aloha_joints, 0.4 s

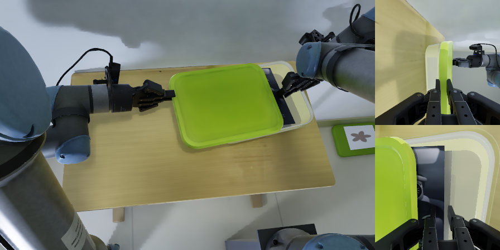R joints -96 -106 -118 -53 115 -17, 464 -378 52, -7 42 -90, 13 -89 -43, 22. L joints -82 -120 -136 -15 15 -1, 460 -21 88, 14 -95 -26, 4 -26 97, 12. Camera 82 4 753, 39 -9 -92, -10 -99 5
[-1.424, -2.088, -2.369, -0.253, 0.264, -0.022, 0.13, -1.677, -1.848, -2.054, -0.932, 2.003, -0.298, 0.25]

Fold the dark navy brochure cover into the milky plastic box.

[-1.439, -2.108, -2.363, -0.182, 0.265, -0.080, 0.00, -1.707, -1.817, -2.006, -1.025, 1.999, -0.330, 0.25]
